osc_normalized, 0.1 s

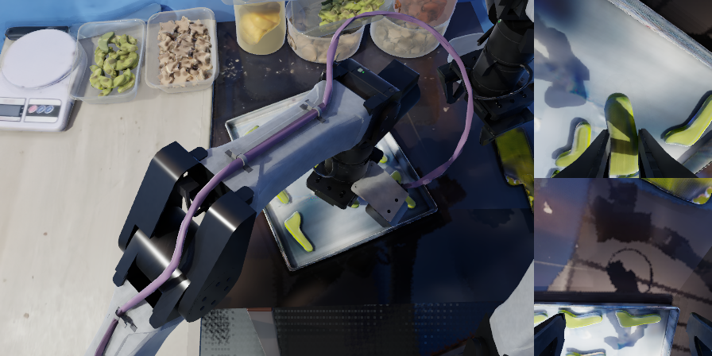R 351 -338 106, -1 1 -100, -97 -26 1, 79. L 288 -130 46, 1 0 -100, -70 71 0, 17. Camera -3 -3 688, 47 -3 -88, -15 -99 -5

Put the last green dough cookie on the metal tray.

[0.000, 0.000, 0.000, 0.000, 0.000, 0.000, -0.78, -0.009, -0.013, -0.005, 0.002, 0.001, -0.039, 0.91]
